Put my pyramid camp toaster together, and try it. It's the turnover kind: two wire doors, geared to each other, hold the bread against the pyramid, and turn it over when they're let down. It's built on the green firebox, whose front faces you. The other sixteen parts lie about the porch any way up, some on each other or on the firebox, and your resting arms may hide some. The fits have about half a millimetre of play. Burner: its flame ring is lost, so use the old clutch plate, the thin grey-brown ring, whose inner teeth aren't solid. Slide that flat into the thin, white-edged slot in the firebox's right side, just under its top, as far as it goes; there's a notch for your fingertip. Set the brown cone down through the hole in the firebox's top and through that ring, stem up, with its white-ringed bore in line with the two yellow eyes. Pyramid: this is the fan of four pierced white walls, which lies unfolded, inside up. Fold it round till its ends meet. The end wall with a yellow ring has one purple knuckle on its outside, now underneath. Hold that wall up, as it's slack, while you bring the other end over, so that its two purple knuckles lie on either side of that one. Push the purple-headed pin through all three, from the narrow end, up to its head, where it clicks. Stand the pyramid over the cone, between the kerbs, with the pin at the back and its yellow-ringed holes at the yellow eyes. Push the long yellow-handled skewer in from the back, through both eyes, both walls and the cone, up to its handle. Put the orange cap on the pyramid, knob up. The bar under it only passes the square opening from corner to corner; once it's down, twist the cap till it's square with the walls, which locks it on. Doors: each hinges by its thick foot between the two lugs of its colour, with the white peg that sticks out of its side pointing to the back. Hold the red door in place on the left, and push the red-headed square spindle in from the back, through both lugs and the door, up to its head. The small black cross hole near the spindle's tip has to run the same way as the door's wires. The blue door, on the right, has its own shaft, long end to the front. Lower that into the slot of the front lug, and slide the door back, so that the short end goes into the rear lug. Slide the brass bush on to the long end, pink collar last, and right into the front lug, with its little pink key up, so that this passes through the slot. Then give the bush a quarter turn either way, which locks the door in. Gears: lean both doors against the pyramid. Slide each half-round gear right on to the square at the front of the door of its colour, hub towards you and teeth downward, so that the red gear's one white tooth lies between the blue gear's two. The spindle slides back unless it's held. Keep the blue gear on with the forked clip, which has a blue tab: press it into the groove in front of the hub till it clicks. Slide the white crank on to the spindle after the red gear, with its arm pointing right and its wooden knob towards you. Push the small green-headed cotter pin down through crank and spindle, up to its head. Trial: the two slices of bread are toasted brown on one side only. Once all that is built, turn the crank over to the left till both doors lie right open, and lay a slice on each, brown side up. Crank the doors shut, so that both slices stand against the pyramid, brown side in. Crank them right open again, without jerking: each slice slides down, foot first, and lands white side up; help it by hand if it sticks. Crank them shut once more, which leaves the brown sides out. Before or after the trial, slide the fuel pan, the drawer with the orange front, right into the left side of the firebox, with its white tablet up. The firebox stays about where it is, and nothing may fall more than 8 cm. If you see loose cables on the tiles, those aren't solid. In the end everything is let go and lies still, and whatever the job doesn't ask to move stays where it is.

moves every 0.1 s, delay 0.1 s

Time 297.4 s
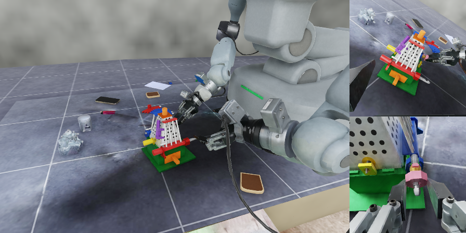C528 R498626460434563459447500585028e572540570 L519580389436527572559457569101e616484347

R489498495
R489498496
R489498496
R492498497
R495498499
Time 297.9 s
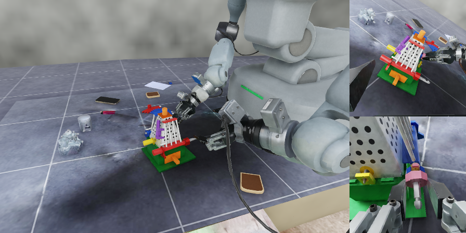C528 R495626458434563459447500585028e571541568 L519580389436527572559457569101e616484347

R500500500
hold
hold
hold
hold
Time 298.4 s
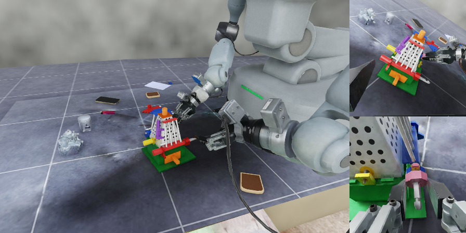C528 R495626458433562459447500585028e571540569 L519580389436527572559457569101e616484347

R499500500493500495490
R499500500487500490490
R499499500484499489490
R499499500483500490490
R499500500483500490490
R499500501484500490490
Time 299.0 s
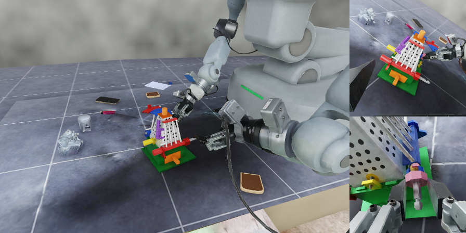C528 R495626458445560442450533580028e570538574 L519580389436527572559457569101e616484347

R499500501484500490490
R499500501484500490490
R499501501484500490490
R499501501483500490490
R499501501483500490490
